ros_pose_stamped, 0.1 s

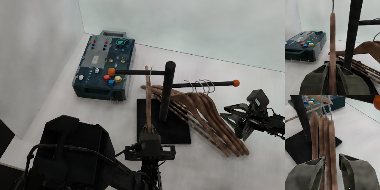R 342 -218 164, 51 69 -51, 80 -60 -1, 22. L 240 32 176, 97 14 -19, 15 -99 1, 12. Camera -88 5 835, 56 8 -82, 14 -99 0
right_pose: {position: {x: 0.3424, y: -0.2180, z: 0.1636}, orientation: {x: -0.779, y: -0.388, z: -0.438, w: 0.226}}
right_gripper: {position: 0.0222}
left_pose: {position: {x: 0.2395, y: 0.0315, z: 0.1762}, orientation: {x: -0.768, y: -0.059, z: -0.637, w: 0.044}}
left_gripper: {position: 0.0116}

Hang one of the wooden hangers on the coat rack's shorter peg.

right_pose: {position: {x: 0.3546, y: -0.2065, z: 0.1619}, orientation: {x: -0.770, y: -0.403, z: -0.437, w: 0.231}}
right_gripper: {position: 0.0210}
left_pose: {position: {x: 0.2495, y: 0.0139, z: 0.1748}, orientation: {x: -0.768, y: -0.066, z: -0.636, w: 0.036}}
left_gripper: {position: 0.0000}
